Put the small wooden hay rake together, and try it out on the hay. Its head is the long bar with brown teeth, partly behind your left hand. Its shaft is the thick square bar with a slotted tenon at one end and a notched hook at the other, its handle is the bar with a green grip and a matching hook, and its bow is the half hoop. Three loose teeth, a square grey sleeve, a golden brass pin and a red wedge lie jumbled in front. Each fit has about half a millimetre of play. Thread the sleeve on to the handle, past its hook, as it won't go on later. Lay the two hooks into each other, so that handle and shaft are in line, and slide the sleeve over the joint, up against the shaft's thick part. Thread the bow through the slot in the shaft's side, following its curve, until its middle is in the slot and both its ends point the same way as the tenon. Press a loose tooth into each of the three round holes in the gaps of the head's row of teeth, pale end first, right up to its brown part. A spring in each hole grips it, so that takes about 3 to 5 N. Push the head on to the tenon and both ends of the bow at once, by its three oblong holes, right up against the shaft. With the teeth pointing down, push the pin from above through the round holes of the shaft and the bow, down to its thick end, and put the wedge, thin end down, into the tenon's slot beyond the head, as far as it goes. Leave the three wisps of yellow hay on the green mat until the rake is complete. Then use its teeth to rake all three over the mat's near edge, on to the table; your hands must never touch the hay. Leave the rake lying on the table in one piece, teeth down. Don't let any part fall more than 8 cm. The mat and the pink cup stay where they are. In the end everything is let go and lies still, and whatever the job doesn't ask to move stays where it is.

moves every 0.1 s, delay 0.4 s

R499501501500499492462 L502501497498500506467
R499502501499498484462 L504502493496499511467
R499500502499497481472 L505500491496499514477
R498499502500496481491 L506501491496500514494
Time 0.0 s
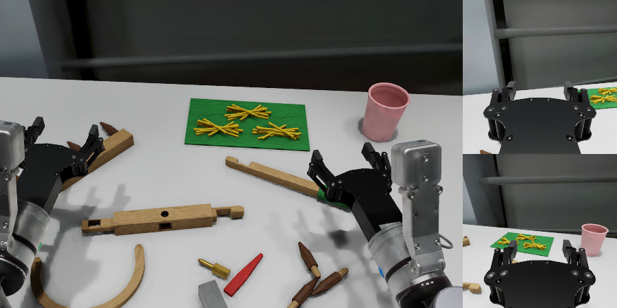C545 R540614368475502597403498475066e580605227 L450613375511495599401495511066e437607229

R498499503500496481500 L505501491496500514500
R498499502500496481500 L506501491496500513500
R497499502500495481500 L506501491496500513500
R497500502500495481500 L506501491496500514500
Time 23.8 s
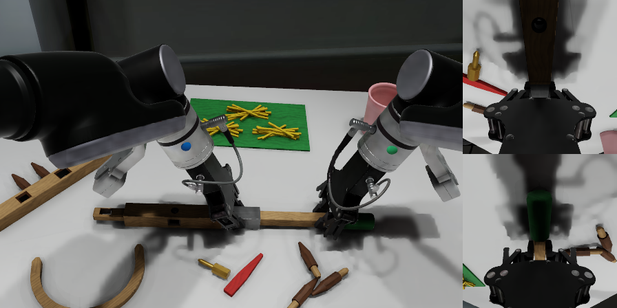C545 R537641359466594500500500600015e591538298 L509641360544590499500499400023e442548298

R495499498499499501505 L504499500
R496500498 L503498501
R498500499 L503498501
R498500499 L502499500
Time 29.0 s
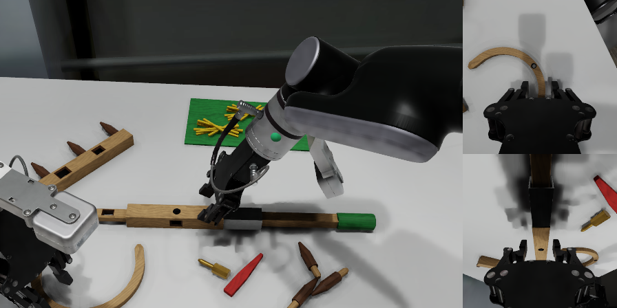C545 R496635360451587500500500600037e573544302 L454634324531594487544498590031e395535273

hold
hold
hold
hold
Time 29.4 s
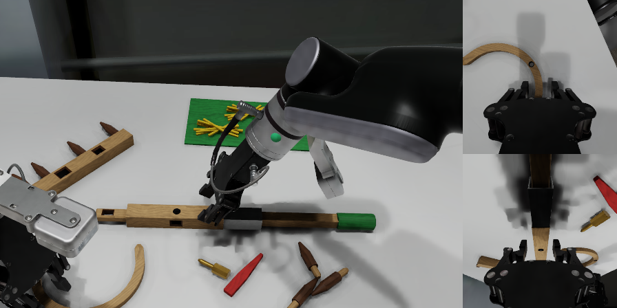C545 R496635360451587500500500600037e573544301 L454636324532594486541500591031e395536273

R501505499500500501500 L500506500
R502509499 L500510501
R503511499 L499511500500499501500
R502507500 L499508500
R501507500 L500507500
R500507500 L500507500
R500509500 L499508500
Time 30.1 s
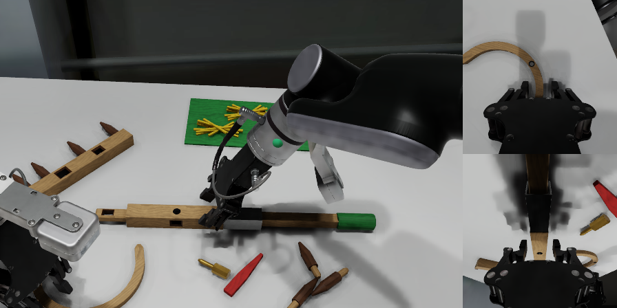C545 R496637359450587500500500600037e573545301 L454639324532594486541500591031e396536274

R500508500 L499508500
R500506500 L499506500
R499503500 L499502500
L499501500
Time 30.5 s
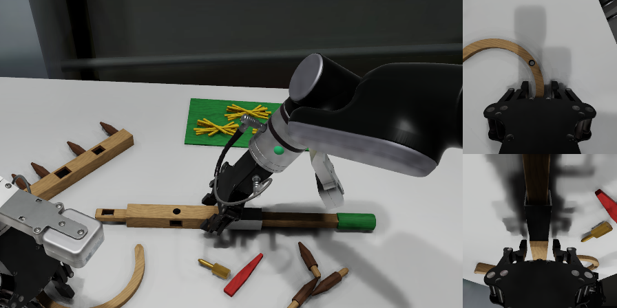C545 R497640359450587500500500600037e573547301 L454641324531594486540500592031e396538275

hold
hold
hold
R500500501500499500463 L500500500500500500470
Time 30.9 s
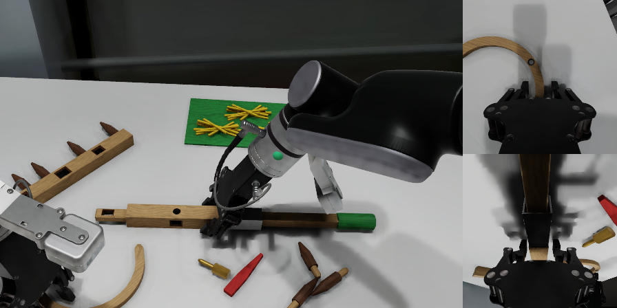C545 R497642359450587500500500600037e572548301 L454643324531594486540500592031e397538275

R500500500500500500463 L500500500500500500470
R500500500500500500475 L500500500500500500481
R500500500499500500477 L500500500500500500490
R500500500499500500477 L500500500500500500490
R500500500500500500477 L500500500500500500490
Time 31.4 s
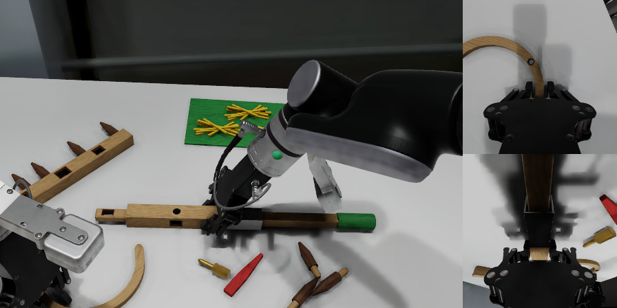C545 R496642359450587500500500600025e572548301 L454643324531594486540500591016e397538275

L506496506500504500490
L511492513500508500490
L515493517501510500490
L514496516501508500490
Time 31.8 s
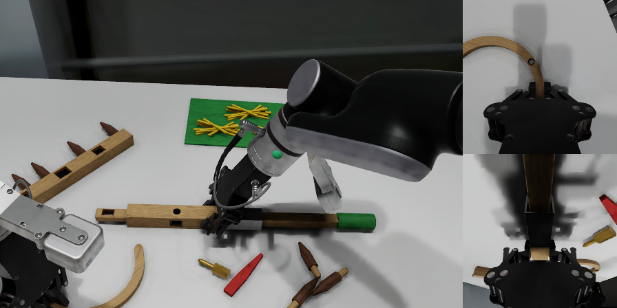C545 R496642359450587500500500600024e571548301 L454643324531594486540500591012e397538276

L511499512500507500490
L509499509500506500490
L508499507500504500490
L505499505
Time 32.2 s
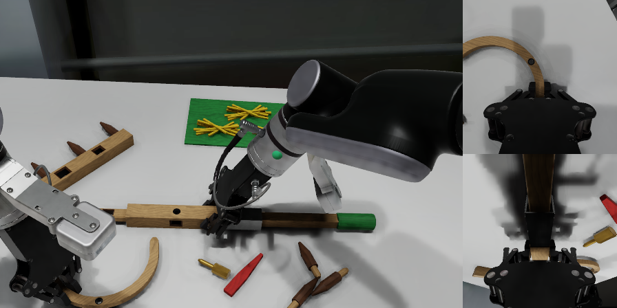C545 R496642359450587500500500600024e571548301 L457641328530594484550500587012e401538280

L503499505
L502499506500501500490e508496506
L503499507e510496508
L501499509
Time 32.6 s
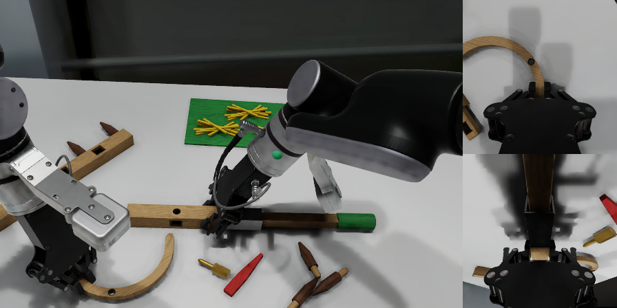C545 R496642359450587500500500600024e571548301 L460641332528594482556500583012e406539284

L501499506
L501499502
L501500500
hold
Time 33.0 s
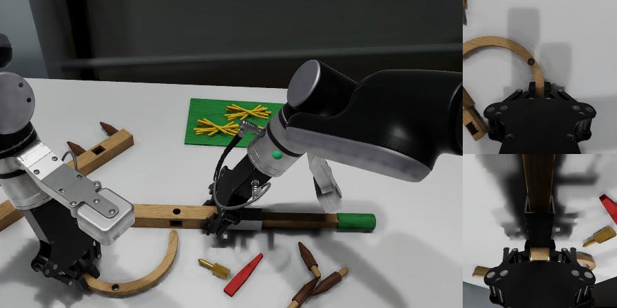C545 R496642359450587500500500600024e571548301 L461641334528594481557500582012e409538286

hold
hold
hold
L500499502499501500490
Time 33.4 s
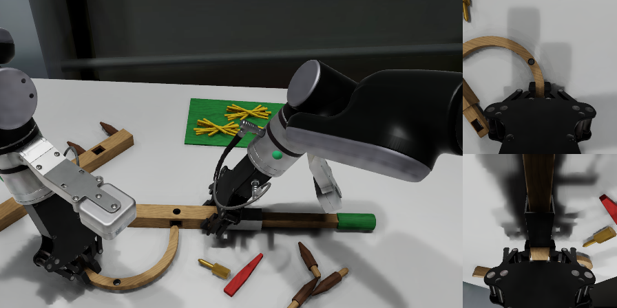C545 R496642359450587500500500600024e571548301 L461641335528594481556500583012e410538287

L499499505
L499499508500501500490
L499500509
L499500510
L499500510500501500490
L500500511e512498508
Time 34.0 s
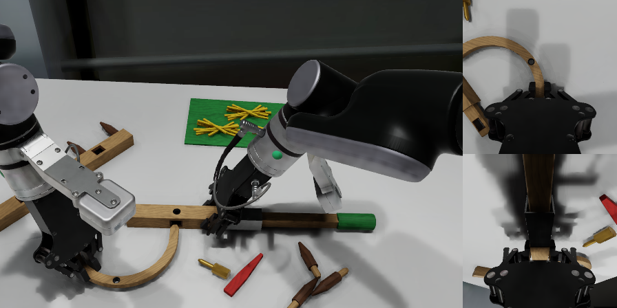C545 R496642359450587500500500600024e571548301 L461641336527594480558501582012e411539287

L500500513e514498508
L498499514
L498499514501501500490
L500500512500499500490
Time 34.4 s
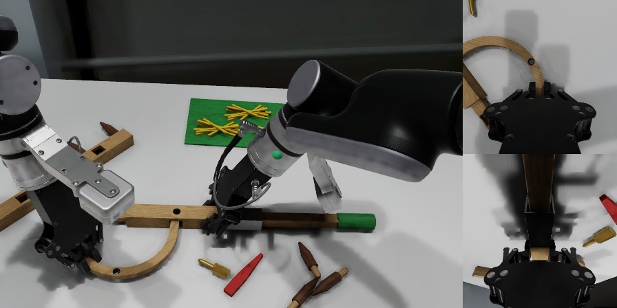C545 R496642359450587500500500600024e571548301 L461641339528594479559501581012e414540289

L501500511500496500490
L504500505501490500490
L506500500501487500490
L505499497500488500490
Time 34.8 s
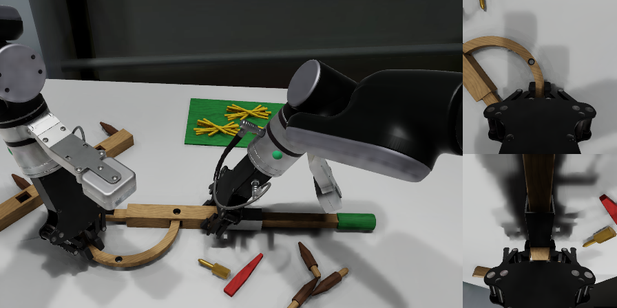C545 R496642359450587500500500600024e571548301 L461641344528594479559500580012e418540291

L505499498500488500490
L506499498500487500490
L506499498500487500490
L503498499501493500490
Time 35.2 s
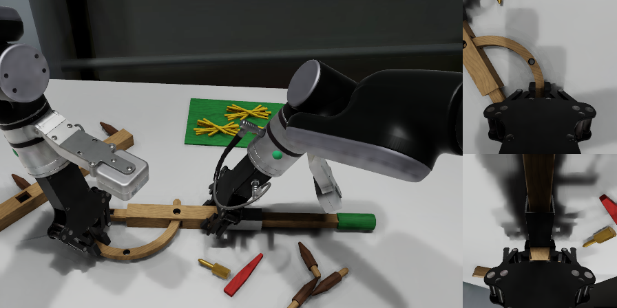C545 R496642359450587500500500600024e571548301 L463641346530594483548500588012e417540291

hold
L499499501
L499499501
L499499502
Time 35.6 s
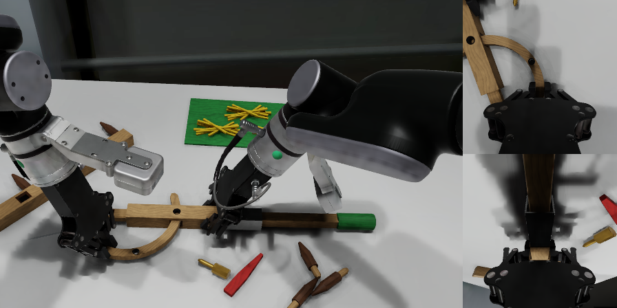C545 R496642359450587500500500600024e571548301 L465641344532594488533501594012e414539289

L499499501
hold
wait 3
L503500500500492500490
L508500499500484500490
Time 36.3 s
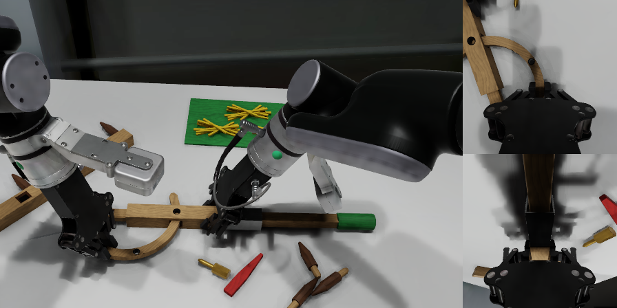C545 R496642359450587500500500600024e571548301 L466641344532594489532500595012e413538289

L510500498500482500490
L510500499500482500490
L510500499500482500490
L510500500500482500490
L510500501500482500490
L510501502500482500490
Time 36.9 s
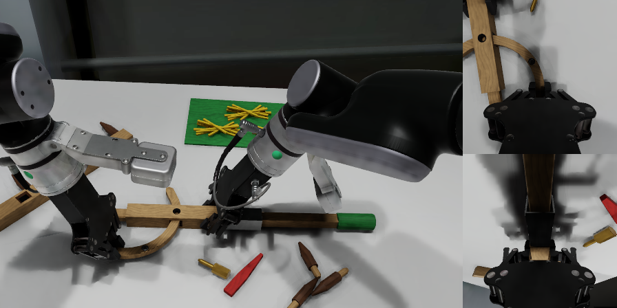C545 R496642359450587500500500600024e571548301 L469641344534594497508500600012e411538287

L510501503500482500490
L510501504501482500490e495516495
L509501503501482500490e495519494
L510501504500481499490
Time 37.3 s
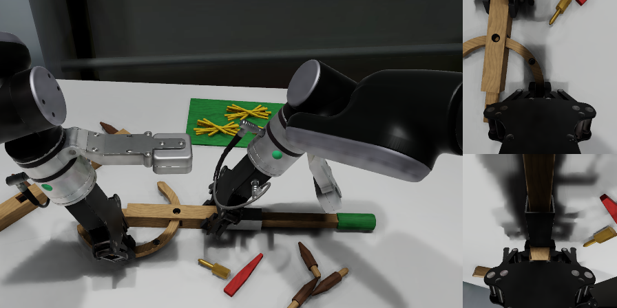C545 R496642359450587500500500600024e571548301 L473641344533594504485501599012e408540286

L509501505500481499490
L509501505500482500490
L509501506500482500490
L508501507501483500490
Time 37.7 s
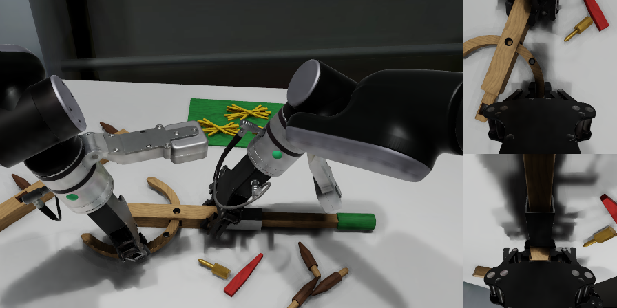C545 R496642359450587500500500600024e571548301 L477641346531594514459500591012e407545284

L505501505501490500490
L504501504500491500490
L505501505500488500490e506503504
L505501506500489500490e506500505
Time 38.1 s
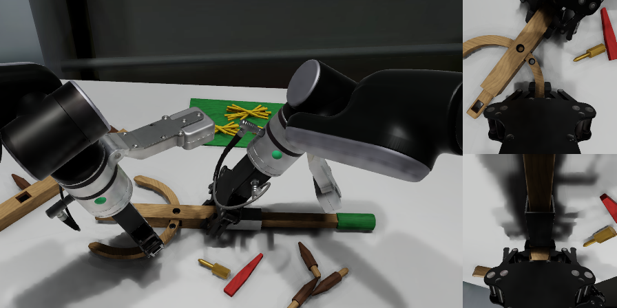C545 R496642359450587500500500600024e571548301 L481641348526594521437500577012e408552283

L504501506500490501490
L504501507501489500490
L503501506501493500490
L500501504501497500490
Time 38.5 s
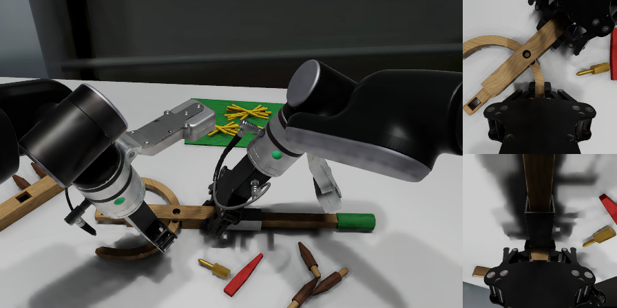C545 R496642359450587499500500600024e571548301 L483641350522594525424500565012e410556283

hold
hold
hold
R500500500500500500514 L500501501500500500526
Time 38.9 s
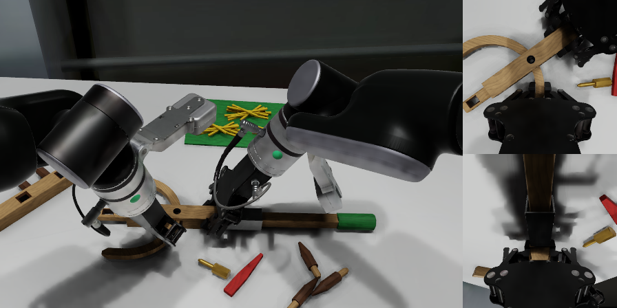C545 R496642359450587500500500600024e571548301 L484641351519594527418500558012e412557284

R500500500500500500508 L499501501500500500526
R500500500500500500507 L500500500500500500521
L502500498499500499505
L502500498
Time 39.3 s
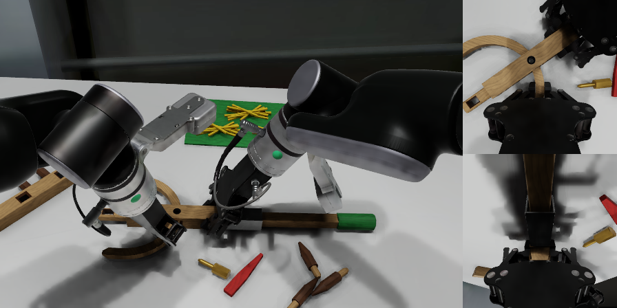C545 R496642359450587500500500600024e571548301 L484641351519594528418500558013e412557284

L501501498
L500501499
R500487500 L500491499
R501473500500501500500 L500481499
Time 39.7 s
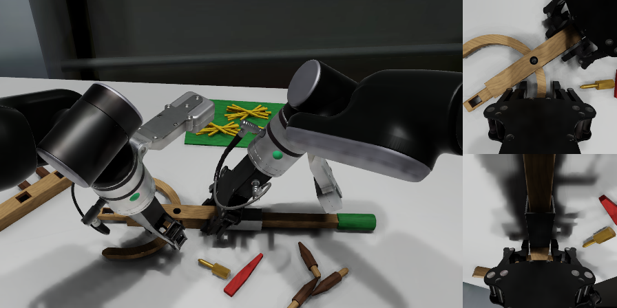C545 R497642359450587499500500600032e572548301 L484641352519594528418500557035e412557284

R505471501499507498500 L495477505503501499500
R509479499498511497500 L490480509505502497500
R513488495496514496500 L480486514507502495500e480484489
R516492495496517495500 L474489518509502493500e477485485
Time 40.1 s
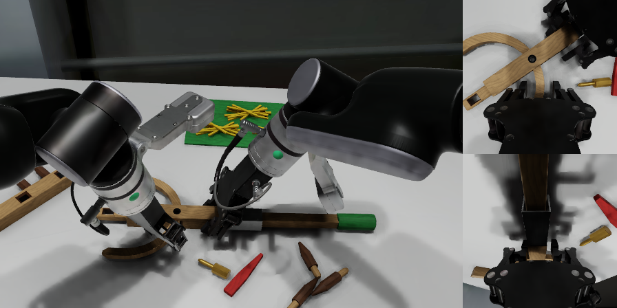C545 R497640358451587499500501600032e573547301 L484639351519594527418501557035e411556284

R516493494496518495500 L466493520509501494500
R515493493496518495500 L466495520509501493500
R515494494497518496500 L467497520510502493500
R515495493497518496500 L464498520510501493500
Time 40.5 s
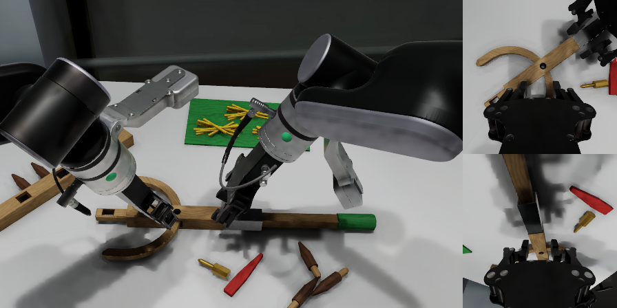C545 R502634358456590504518505598032e580541301 L479632355526590534420501560035e405552281

R516498492497518496500 L465500519509501493500
R515498492497518497500 L464502519509501493500
R515499492498519497500 L465503519509501493500
R516499492498519497500e512503494 L465504519509501493500
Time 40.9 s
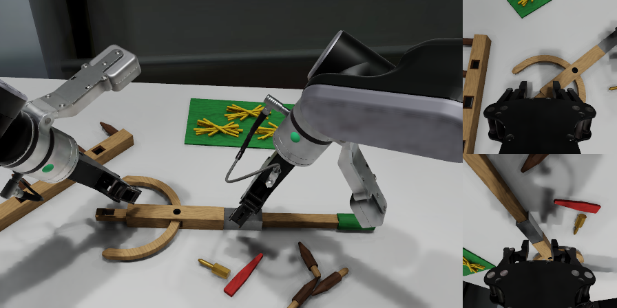C545 R510632355467594511548507588032e588542299 L466629365539579547422501563035e397550273

R515500492499519497500e511497496 L466505518509501493500
R518499496500518496500 L467507517509500494500e501515495
R510499496500510498500 L478506510505500497500e502512497
R510500496500511499500 L489511505502499498500
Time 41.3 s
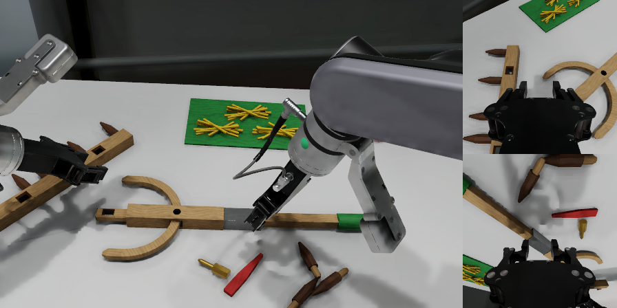C545 R516632352474595515568507573032e594545296 L456628372548568555424501565035e394551269

R515501495500517498500 L496513505502500498500
R517501494501518498500 L497512502
R513501494501515498500 L499506500
R511502495500512498500 L501502500
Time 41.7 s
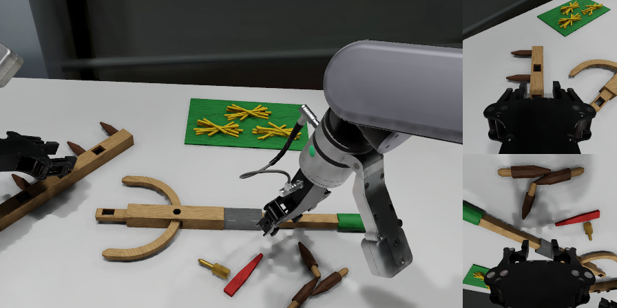C545 R522632350482596519582504557032e597545295 L445630378553559561424500566035e394555267

R506504497500507499500 L502502500
R504506498500504500500
R503508498500503500500
R504508499500503499500
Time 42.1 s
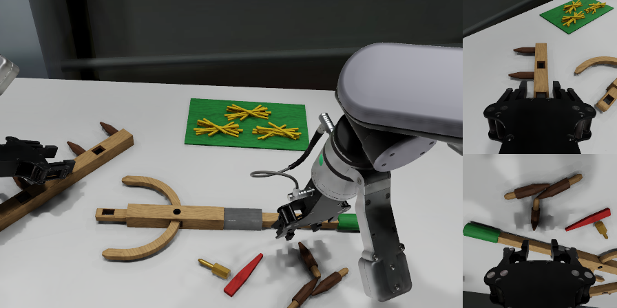C545 R528632348490597523593501536032e600546293 L444633379553557562424500565035e395557268

R503507499500503499500
R502506499
R501503499
hold
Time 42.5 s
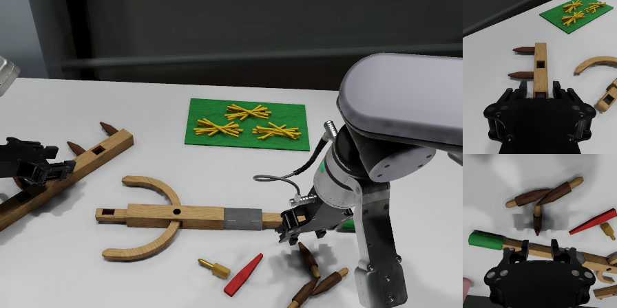C545 R530635348492597524595500530032e601547292 L444633379554557562424500566035e395557268

hold
hold
R501505500500501500494 L500505500
R501509500500500500494 L500509500
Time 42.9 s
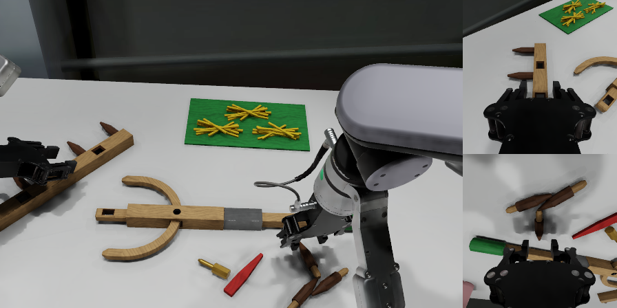C545 R530636347493597524596500528032e601548292 L444633379554557562425500566035e395557268

R501511498500500500495 L500511499
R500508498 L500508499
R500507498 L500507499
R500507499 L500507499
R500508498 L501508499
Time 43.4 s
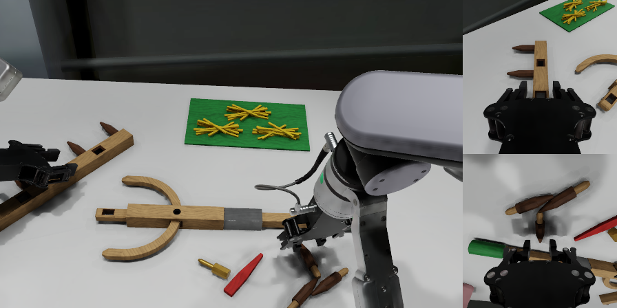C545 R531638347493597525596500528026e601548292 L444635379554557562424500565035e396558269

R500508498 L501508499
R500505499 L501506499
R500502500 L500503499
hold
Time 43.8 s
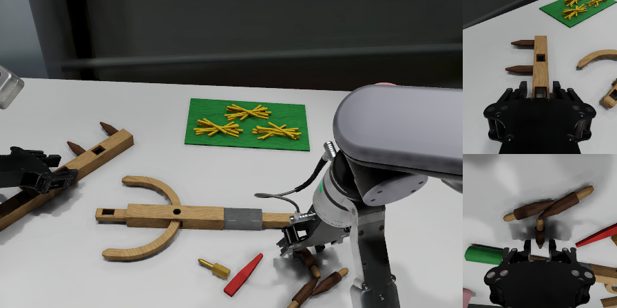C545 R531641347493597525596500528026e600550292 L444638379553557562424500565035e397559269

hold
hold
R500500500500499500475 L500500500500500500465
R500500500500499500475 L500500500500500500465
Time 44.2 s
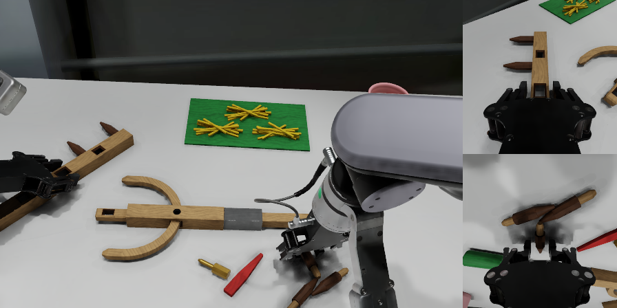C545 R531643347493597525596500527026e600550292 L444640379554557562424500565035e398560270

R501500500500500500485 L500500500500500500476
R500500500500500500489 L500500500500500500478
R500500500500500500489 L500500500500500500478
R500500500500500500489 L500500500500500500478
hold
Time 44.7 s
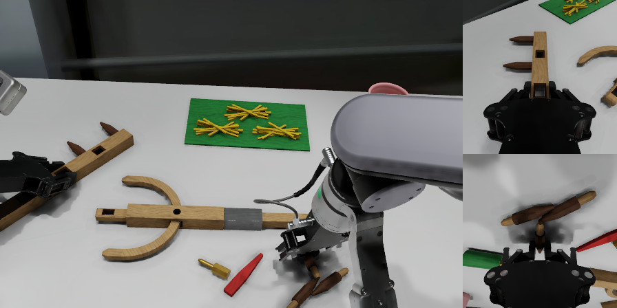C545 R531643347493597524596500528012e600550292 L444640379554557562424500566024e397560269

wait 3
R500488500500501501490 L500491500
R500476500500502502490 L500481500
R497477504501507506490 L501475501500500499490
R495486505500512509490 L501474502500499498490
R496493503499515511490 L505478499499498495490
R497495503499515512490 L508481497499497493490
R496496502499515512490 L512486494498496491490
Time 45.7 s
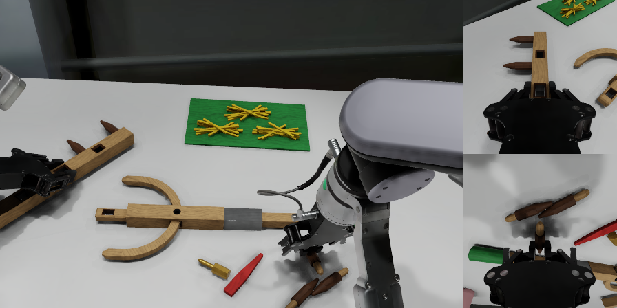C545 R530637347490596525597504523012e603549291 L445636378554558561425501566024e396558268

R496496502498515512490 L515489492497496489490
R495496502497515512490 L516492490496496488490
R496496503497515512490 L515492491496495489490
R496496502497514513490 L515492491495495489490
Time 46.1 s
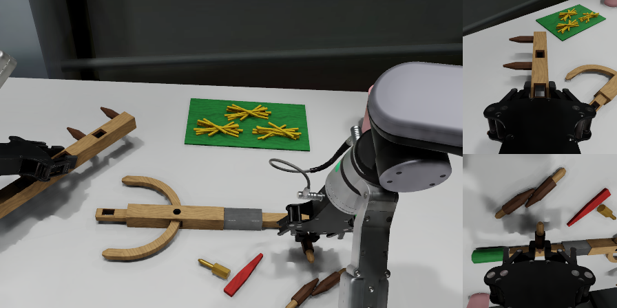C545 R529635348482595527598518504012e606550288 L447629377556555562423508563024e393557266

R496496502497514513490 L516492490495496488490
R497497503496515512490 L515492490496496488490
R496497502495514512490 L515492490496496489490
R496496503495514513490 L515492491495497489490
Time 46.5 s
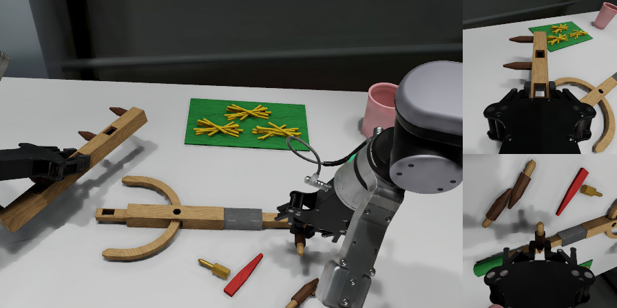C545 R528633349472592528592534483012e610552285 L454626373561549562422524558024e392557263

R497496503495514513490 L516492491495497488490
R498497503494514513490 L516492491495497488490e499508492
R497498503494513512490 L516493490495497488490e499509492
R497498504494513512490 L515493490495497488490
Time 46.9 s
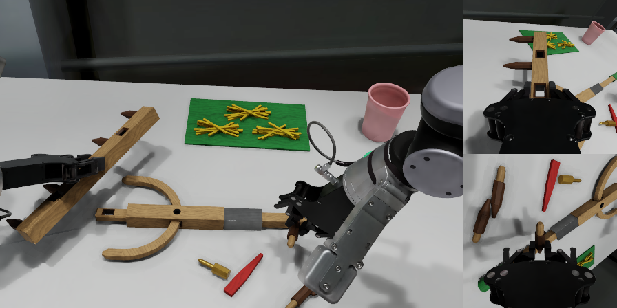C545 R526632350461587530579548462012e613555282 L460624369565544562424540551024e391559261

R497497503493513513490e503513490 L515493490495497489490
R498497504492513513490e503513490 L515492491495498489490
R498498504492513513490 L516492491495498488490
R498498504492512513490 L516493491494498488490
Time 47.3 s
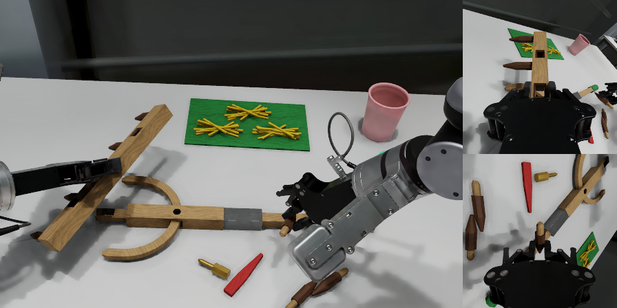C545 R524631351452582531561557444012e615558278 L466621365569537562430556544024e391561258

R498498503492512513490 L517493490494499488490
R498498504491512512490 L518492490494499488490
R498499504490511512490 L518493490494499488490
R497498504490511513490 L518493490494499488490
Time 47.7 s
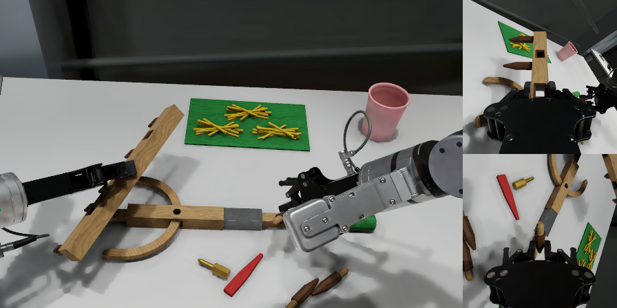C545 R523629352442576531538559429012e615562275 L472619362572530562439570537024e391563257

R497499504490511513490 L518493490495499489490
R497499504490510513490 L519493490494500488490
R497499504490510513490 L518493490494500488490
R497499504489510513490 L518493490494500488490
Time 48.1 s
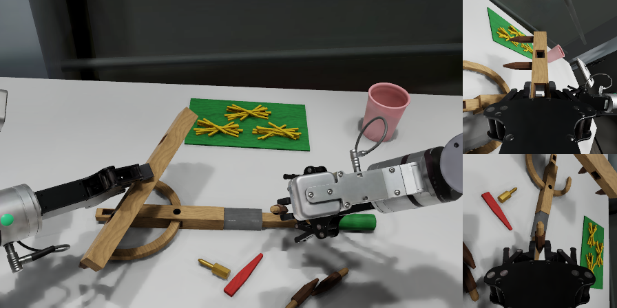C545 R521628354434569532515553417012e616565273 L478617358576524561451582529024e391565256

R497499503489509512490 L518493490494501488490
R498499503488509512490 L518493490494501488490
R497499503488509513490 L518493490493501489490
R497500504488508513490 L518494489493501489490e506514494
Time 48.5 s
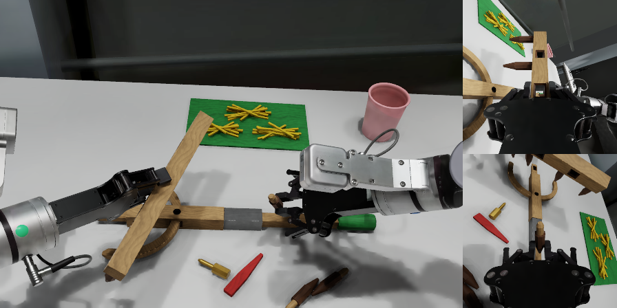C545 R520628355427560532493541409012e615569271 L485615354578517560465591520024e392568255

R497500503488507513490 L518493490494501488490e507516493
R497499504489506511490 L516495490493501489490
R496500503491505509490 L515495491494501490490
R496500503493504507490 L512495494496501493490
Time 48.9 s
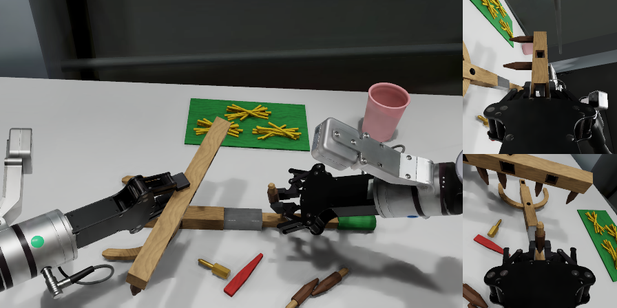C545 R518627356421552532476522405012e613572269 L491613350581510558480597512024e393570255

R495501503496502504490 L509496496498501495490
R494500503 L505496498499501497490e504510494
R492498503 L504497498499500497490e504511492
R493498504499501501490 L502498499498499497490
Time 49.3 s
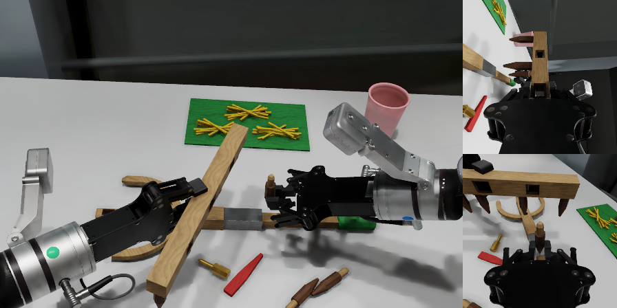C545 R517627357416543532466502406012e611575269 L497612346582503557494600502024e396575253

R493498504 L503498498
R494498504 L504496499499501498490
R496498503 L503497500e503506496
R498498502 L501498501e503505496
